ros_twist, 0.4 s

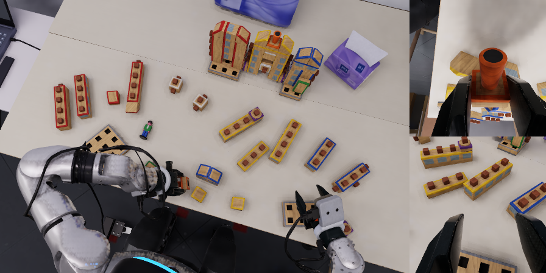R 320 -205 113, 68 54 -49, 64 -76 5, 49. L 216 80 55, 27 -41 -87, 85 52 2, 31. Camera 137 -22 857, 26 12 -96, 43 -90 0

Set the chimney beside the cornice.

right_twist: {linear: {x: 0.000, y: 0.000, z: -0.003}, angular: {x: 0.00, y: 0.00, z: 0.00}}
right_gripper: {position: 0.049}
left_twist: {linear: {x: -0.002, y: 0.000, z: 0.133}, angular: {x: 0.26, y: 0.18, z: -0.01}}
left_gripper: {position: 0.000}
